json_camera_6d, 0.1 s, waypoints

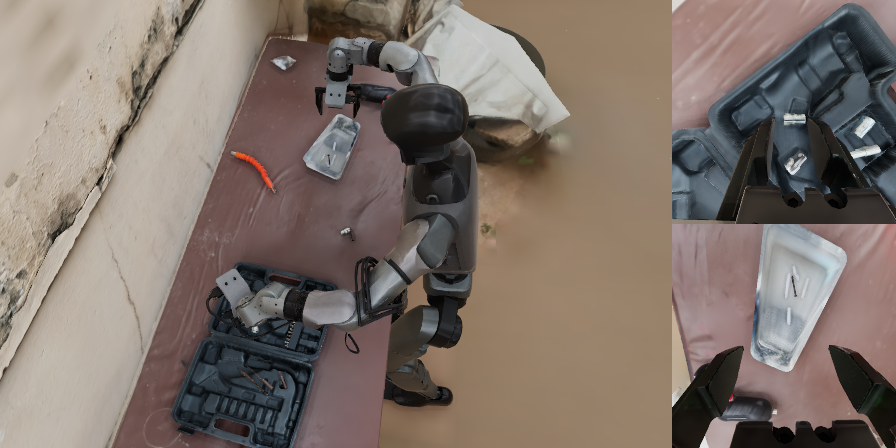R 5 -293 1403, -2 69 72, -99 -11 9, 81. L -207 192 1181, -29 15 94, 81 -49 33, 30. Camera 1119, 1 -56 -83
{"right": {"position": [0.005, -0.293, 1.403], "rotation": [-0.141, 0.710, -0.690, -0.990, -0.114, 0.085], "gripper": 0.081}, "left": {"position": [-0.207, 0.192, 1.181], "rotation": [-0.515, -0.857, -0.028, 0.805, -0.495, 0.327], "gripper": 0.030}}

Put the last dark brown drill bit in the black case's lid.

{"right": {"position": [0.005, -0.293, 1.404], "rotation": [-0.132, 0.704, -0.698, -0.991, -0.106, 0.080], "gripper": 0.082}, "left": {"position": [-0.203, 0.188, 1.163], "rotation": [-0.512, -0.859, -0.022, 0.806, -0.489, 0.332], "gripper": 0.029}}
